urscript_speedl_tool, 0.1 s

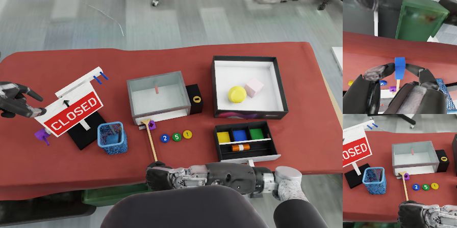R -41 742 157, -22 87 43, -94 -8 -32, 18, tips 19 18 141, 20 61 144, 4 36 88, -12 31 84, -31 31 83. L -341 500 289, 61 75 24, -51 14 85, 32, tips 14 16 141, 13 72 146, 15 37 84, 30 31 80, 47 27 75. Camera 766, -1 89 46, 100 1 0

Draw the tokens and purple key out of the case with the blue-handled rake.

speedl(in_tool([0.055, -0.012, -0.016, -0.01, 0.00, -0.09]), a=5) # right
rq_move(255) # right
set_thumb([0.000, 0.000, 0.000]) # right
set_index([0.000, 0.000, 0.000]) # right
set_middle([0.000, 0.000, 0.000]) # right
set_ring([0.000, 0.000, 0.000]) # right
set_little([0.000, 0.000, 0.000]) # right
speedl(in_tool([0.000, 0.000, 0.000, 0.00, 0.00, 0.00]), a=5) # left
rq_move(169) # left
set_thumb([0.000, 0.000, 0.000]) # left
set_index([0.000, 0.000, 0.000]) # left
set_middle([0.000, 0.000, 0.000]) # left
set_ring([0.000, 0.000, 0.000]) # left
set_little([0.000, 0.000, 0.000]) # left
